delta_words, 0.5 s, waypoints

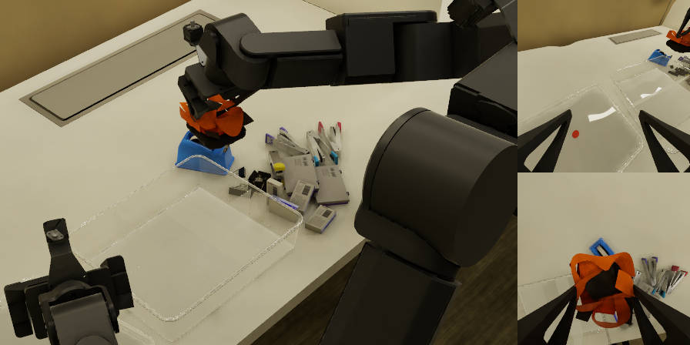R -78 800 1150, -19 94 27, 83 0 56, 73. L -256 802 757, -33 47 82, 93 1 37, 99. Camera 949, 0 63 77, 100 1 0

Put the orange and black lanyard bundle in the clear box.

R left 13 down 2 near 91 tipaway 1 ccw 13 tipleft 1 close 14 L right 0
